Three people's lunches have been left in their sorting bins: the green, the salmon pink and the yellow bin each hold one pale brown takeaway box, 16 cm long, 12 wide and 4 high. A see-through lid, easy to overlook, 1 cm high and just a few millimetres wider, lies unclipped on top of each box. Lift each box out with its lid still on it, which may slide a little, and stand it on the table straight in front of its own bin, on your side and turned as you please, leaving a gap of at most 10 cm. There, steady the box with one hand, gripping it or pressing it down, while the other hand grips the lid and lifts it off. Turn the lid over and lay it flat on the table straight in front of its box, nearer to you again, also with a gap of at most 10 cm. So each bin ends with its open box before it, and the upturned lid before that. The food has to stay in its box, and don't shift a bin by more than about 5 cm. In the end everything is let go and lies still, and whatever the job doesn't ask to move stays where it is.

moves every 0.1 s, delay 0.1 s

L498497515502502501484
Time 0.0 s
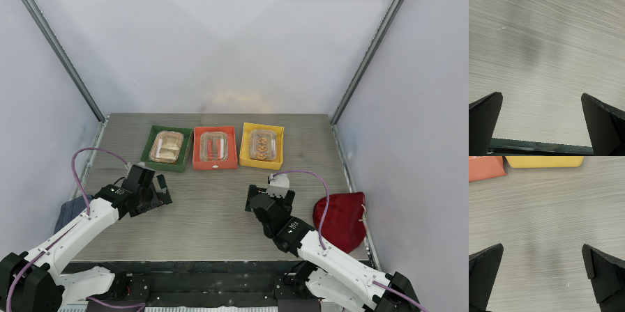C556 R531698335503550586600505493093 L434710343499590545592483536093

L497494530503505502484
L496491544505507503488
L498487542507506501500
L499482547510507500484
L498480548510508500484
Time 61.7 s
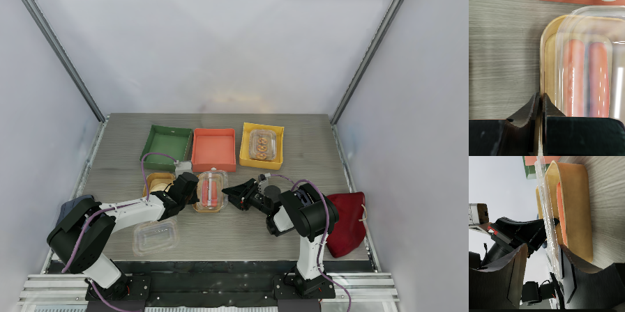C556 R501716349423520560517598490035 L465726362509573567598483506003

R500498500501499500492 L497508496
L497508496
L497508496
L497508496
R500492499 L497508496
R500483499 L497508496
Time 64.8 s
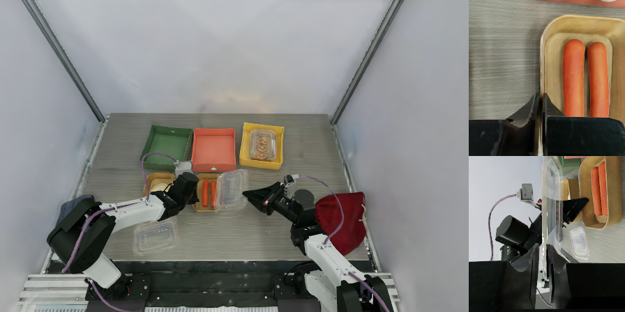C556 R518689336427518566516598491007 L465726363509573567598483506003

R505510498497502500493 L497508496
R505509499497502500493 L498508496
R505509499497502500493 L498508496
R504508499497502500493 L497508496
R504508499497502500493 L497508496
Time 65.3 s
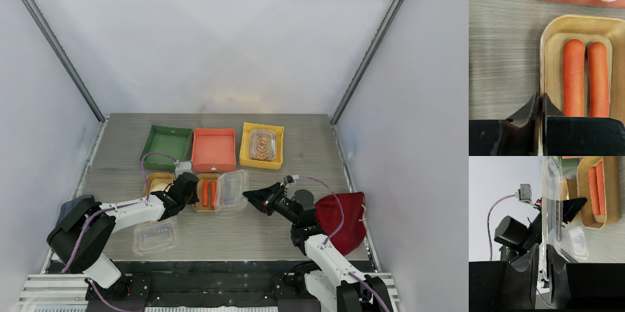C556 R518690336428519566517598490007 L465726363509573567598483506003

R504508498497502500493 L497508496
R504508498497502500493 L497508496
R504508499498502500493 L497508496
R504508499498502500493 L497508496
R504508499497502500493 L498508496
R504507499497502500493 L498508496
R504507499498502500493 L497508496
R504507499498502500493 L497508496
R504507499498502500493 L497508496
R504507499498502500493 L497508496
R504507499498502500493 L497508496
R504506499 L497508496
R503503500 L498508495
L497508496
L497508496
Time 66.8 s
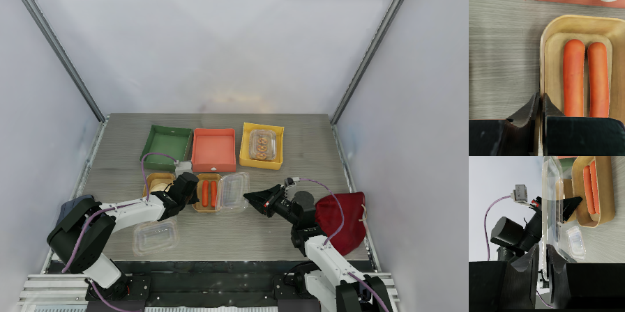C556 R519692335428521567517598488007 L465726363509573567598483506003

L497508496
R501499501516496485493 L497506496498500501514
R501499500532491470493 L497504496498500501511
R500499501546487457493 L497502496498500501523
R499496503554485450493 L500494498500500500513
R499496504558483446493 L503483502501500499510
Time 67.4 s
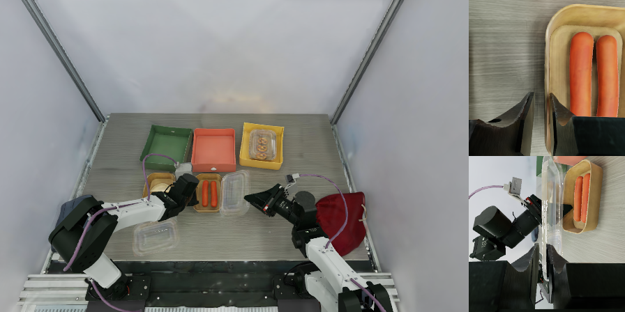C556 R519693334428520567539591515007 L464728361507575565599485506021

R499498503559483444493 L504475505
R501499504560484443493 L506467508502499498500
R502499505560484443493 L509457513504499496500
R503498507561485443493 L510445514505500495500
R504497508561485443493 L508437512505500496500
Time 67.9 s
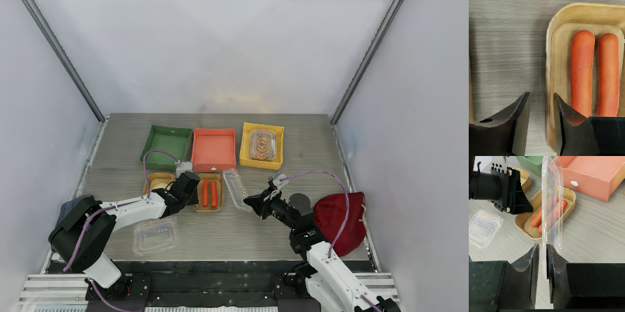C556 R519695333426520564567523571007 L464726361505578563599488507026

R504496508560486444493 L507431510505500496500
R504498507558487445493 L507429508504500496500
R505502506544491457493 L503444504503500497500
R505503505544490456493 L500461500
R505500505548489454493 L499476498
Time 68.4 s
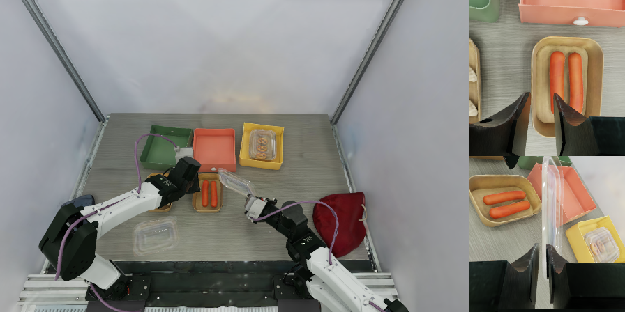C556 R520695335427522564541439568007 L466709365507576565599485506026

R502498503555486449493 L499481498
R500496502559484447493 L502479502503500497500
R491498493544489460493 L503477503504500496500
R481500482529494474493 L504477504505500496500
R474504474514499486493 L505476505505500495500
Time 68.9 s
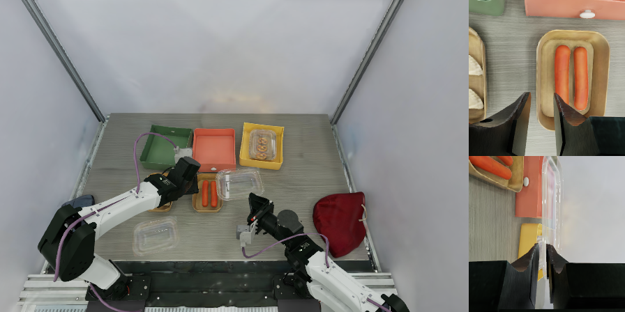C556 R523697337429527565491405529007 L465709363505578563599488507026

R477508473507505492493 L505476505505500495500
R483512476503510495493 L504476506505500495500
R486513478501512497493 L505476505505500495500
R487516478499513499493 L505476505505500495500
R487513479498515501493 L505476505505500495500
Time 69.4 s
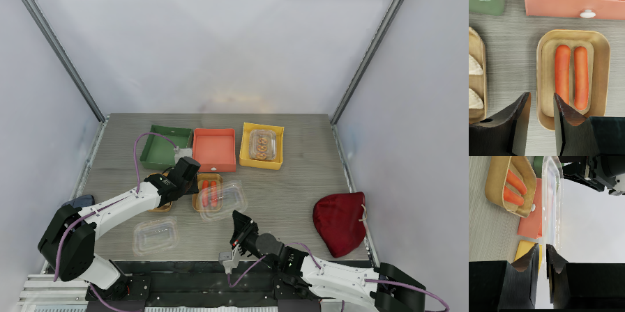C556 R508702321428532562472405516007 L465709363505578562599488507026

R486509478499514503493 L505476505505500495500
R483506478498514505493 L505476505505500495500
R478500478499514507493 L505476505505500495500
R476498477498513509493 L505476505505500495500
R475502475498513508493 L505476505506500495500
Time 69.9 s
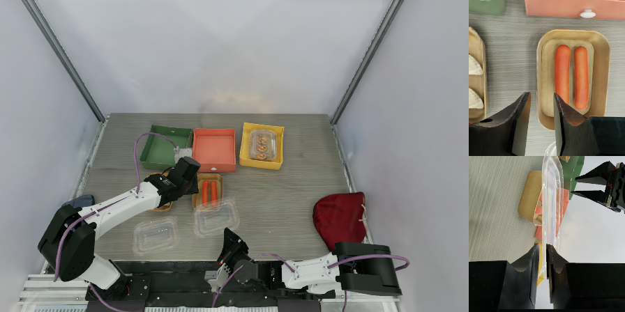C556 R501711310435539566465408519007 L465709363505578562599488507026

R477507474498512507493 L505477505505500495500
R481508478498511506493 L504481504504500496500
R487514484498510505493 L504487504503500497500
R493517490499509505493 L503491502
R496516493499508504493 L503492502
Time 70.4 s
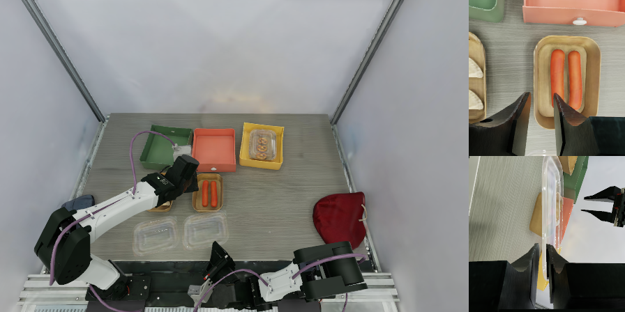C556 R492716300439539569468408524007 L465705364507576565599486506026

R496514494500506504493 L502492502
R494508496500505506493 L502492502
R494507497500504507493 L502492502
R495506497500503506493 L502492502
R495505497500503506493 L503492502
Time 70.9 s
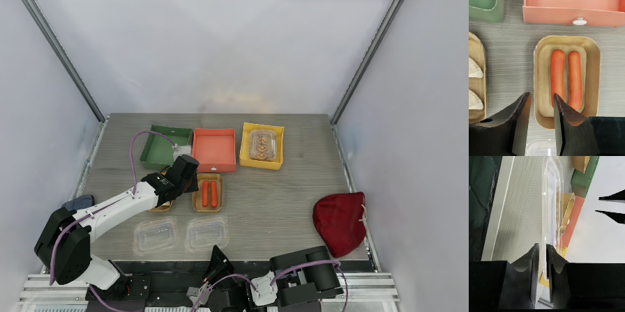C556 R492724299442540571467409525007 L465705364507576565599486506026

R496504497500503505493 L502492502
R498502497500503504493 L502493502
R498500497500503504493 L502494502
R498499498500502503514 L502495502
R498501498499502502500 L503495502
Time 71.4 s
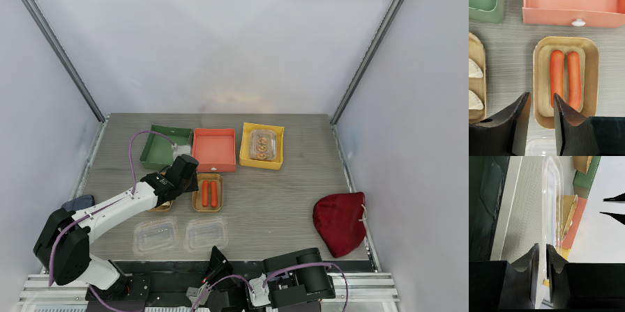C556 R491726299442539571470408526007 L465705364507575565599485506026

R499502498499502501513 L502495502
R499504498498502500500 L503495502
R499505498497502499512 L502495502
R499506498497502498512 L503495502
R498505497497501499508 L502495502
